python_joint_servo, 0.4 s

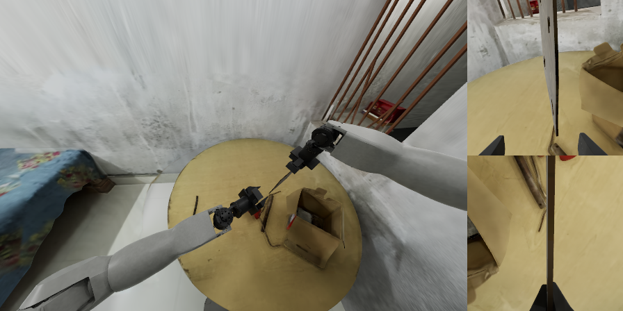R joints -74 -61 77 110 8 -9 80, 558 -215 376, 16 13 -98, 75 62 21, 3. L joints 26 45 -63 -119 27 11 -7, 480 -67 300, 59 -79 -14, -79 -54 -30, 50. Torso joints -240. Base. Camera 156 62 817, 74 0 -67, 0 -100 0
right.servo_j([-1.296, -1.066, 1.336, 1.928, 0.145, -0.155, 1.402])
right.gripper.move(0.003)
left.servo_j([0.456, 0.781, -1.094, -2.077, 0.465, 0.187, -0.127])
left.gripper.move(0.050)
torso.move(-0.240)
base.move(0.000, 0.000, 0.000)

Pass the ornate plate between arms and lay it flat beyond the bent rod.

right.gripper.move(0.000)
left.servo_j([0.409, 0.702, -1.080, -2.092, 0.483, 0.202, -0.240])
